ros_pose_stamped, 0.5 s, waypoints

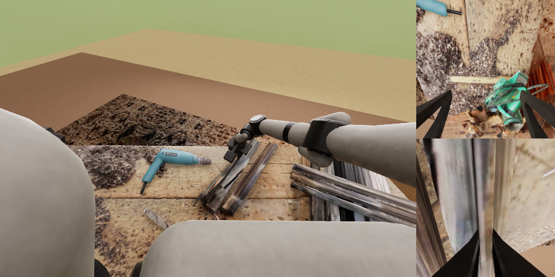R 559 -86 43, -1 -1 -100, 58 81 -2, 14. L 280 469 348, 0 1 -100, -100 1 0, 89. Base. Camera 64 58 665, 71 0 -70, 1 -100 0
right_pose: {position: {x: 0.5586, y: -0.0860, z: 0.0433}, orientation: {x: -0.307, y: -0.952, z: 0.008, w: 0.002}}
right_gripper: {position: 0.0136}
left_pose: {position: {x: 0.2802, y: 0.4694, z: 0.3475}, orientation: {x: -0.703, y: 0.711, z: 0.002, w: 0.003}}
left_gripper: {position: 0.0889}
base: {forward: 0.0000, left: 0.0000, turn_left: 0.000}

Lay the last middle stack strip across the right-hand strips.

right_pose: {position: {x: 0.5481, y: -0.0815, z: 0.0561}, orientation: {x: -0.300, y: -0.954, z: 0.008, w: 0.011}}
right_gripper: {position: 0.0000}
left_pose: {position: {x: 0.2801, y: 0.4694, z: 0.3474}, orientation: {x: -0.703, y: 0.711, z: 0.002, w: 0.003}}
left_gripper: {position: 0.0896}
base: {forward: 0.0000, left: 0.0000, turn_left: -0.001}
